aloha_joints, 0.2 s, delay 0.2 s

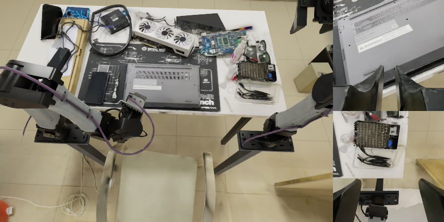R joints -10 86 111 -87 -4 -11, 276 -443 314, 47 -1 -88, 2 -100 2, 87. L joints -96 100 28 34 -73 -26, 127 99 61, 93 -32 -17, -35 -92 -18, 17. Camera -240 -13 773, 42 1 -91, 4 -100 1
[-1.674, 1.746, 0.483, 0.600, -1.283, -0.461, 0.19, -0.181, 1.494, 1.929, -1.522, -0.077, -0.186, 1.00]

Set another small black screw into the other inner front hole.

[-1.678, 1.746, 0.491, 0.626, -1.293, -0.465, 0.21, -0.181, 1.494, 1.929, -1.522, -0.077, -0.186, 1.00]
